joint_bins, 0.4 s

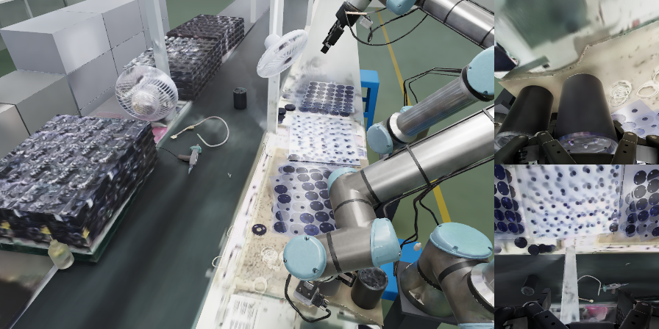R joints 45 -126 111 -96 -70 -41, 378 -368 413, 48 1 -88, 1 100 1, 88. L joints 101 -93 131 -103 -119 133, 275 363 99, -26 -56 -79, 91 -42 0, 73. Camera 369 888 812, 19 -77 -61, -97 -24 0

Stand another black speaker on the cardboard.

128 128 128 128 128 128 255 128 130 130 124 128 128 172
